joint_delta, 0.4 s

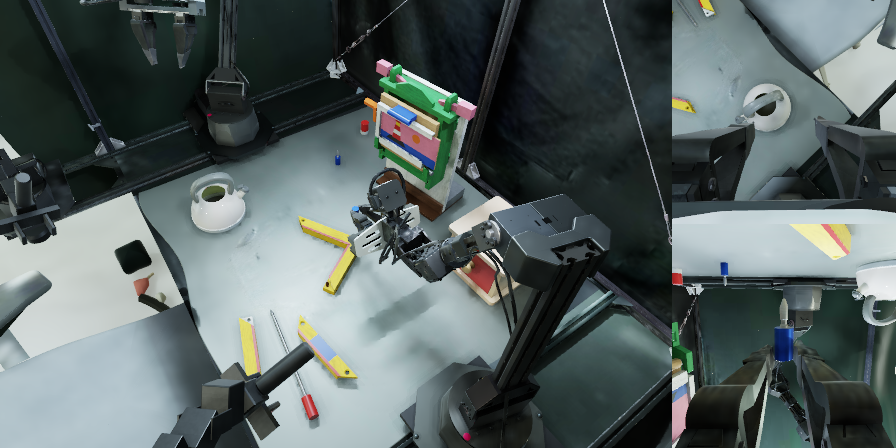R joints -16 4 56 -19 -47 8, 59 -37 118, 0 96 -27, -100 0 -1, 13. L joints -41 -38 10 -2 89 3, -149 301 362, -33 -34 -88, -71 71 -1, 48. Camera -311 -529 794, 35 55 -76, 84 -55 -1

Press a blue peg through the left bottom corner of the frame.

R497553512511439482487 L500500500500500500499
